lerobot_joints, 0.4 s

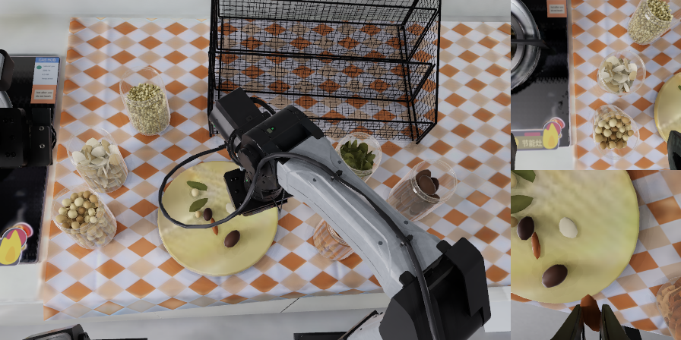R joints 35 93 78 -73 0 17, 241 -59 136, 3 3 -100, 32 -95 -1, 14. L joints 12 77 97 -84 6 10, 275 270 298, 44 -2 -90, 0 -100 2, 98. Camera -2 6 878, 37 -8 -93, -3 -100 7
{"right_j1.pos": 35.5, "right_j2.pos": 92.7, "right_j3.pos": 77.8, "right_j4.pos": -72.5, "right_j5.pos": -0.2, "right_j6.pos": 16.8, "right_grip.pos": 14, "left_j1.pos": 11.9, "left_j2.pos": 77.4, "left_j3.pos": 97.2, "left_j4.pos": -84.2, "left_j5.pos": 6.2, "left_j6.pos": 10.2, "left_grip.pos": 100}

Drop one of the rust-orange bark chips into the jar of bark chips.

{"right_j1.pos": 13.8, "right_j2.pos": 77.3, "right_j3.pos": 76.7, "right_j4.pos": -87.4, "right_j5.pos": 0.1, "right_j6.pos": -6.3, "right_grip.pos": 8, "left_j1.pos": 11.9, "left_j2.pos": 77.4, "left_j3.pos": 97.2, "left_j4.pos": -84.2, "left_j5.pos": 6.2, "left_j6.pos": 10.2, "left_grip.pos": 100}
